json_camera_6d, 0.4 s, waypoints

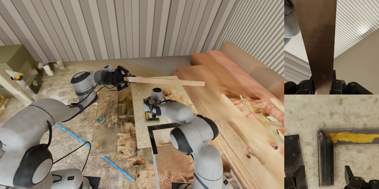R 104 208 1164, -4 70 72, -5 -72 69, 68. L -48 -77 588, 89 9 -45, 3 -99 -14, 25. Camera 1112, 2 -68 -74
{"right": {"position": [0.104, 0.208, 1.164], "rotation": [-0.998, 0.013, -0.065, -0.054, -0.718, 0.694], "gripper": 0.068}, "left": {"position": [-0.048, -0.077, 0.588], "rotation": [0.458, -0.110, 0.882, 0.029, -0.990, -0.138], "gripper": 0.025}}

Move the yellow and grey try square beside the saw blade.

{"right": {"position": [0.100, 0.209, 1.165], "rotation": [-0.995, 0.036, -0.090, -0.089, -0.701, 0.708], "gripper": 0.068}, "left": {"position": [-0.054, -0.103, 0.574], "rotation": [0.479, -0.126, 0.869, -0.018, -0.991, -0.133], "gripper": 0.000}}
